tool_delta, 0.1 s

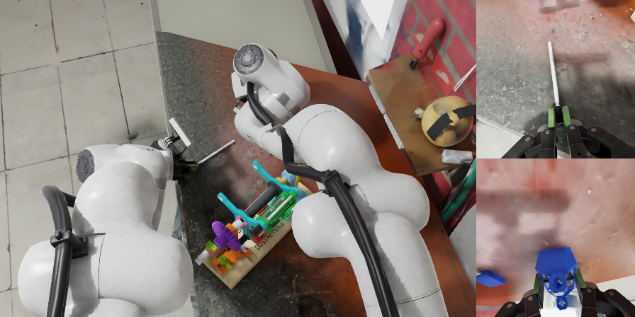R 126 1180 910, 31 86 40, -80 0 61, 44. L -117 1188 691, 54 73 42, 62 0 -78, 12. Camera 1208, 0 86 51, 100 0 0

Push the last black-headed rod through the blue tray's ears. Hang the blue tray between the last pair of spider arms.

R490499473501502507460 L516505471498500497488
